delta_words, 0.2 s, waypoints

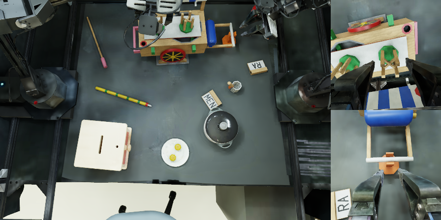R 289 742 478, -70 71 -4, -7 -1 100, 25. L -35 632 441, -1 100 0, -99 -1 11, 55. Camera 818, -1 97 22, 100 1 0

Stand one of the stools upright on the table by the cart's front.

R right 0 tipaway 0 close 1 L right 1 down 6 tipaway 0 open 1
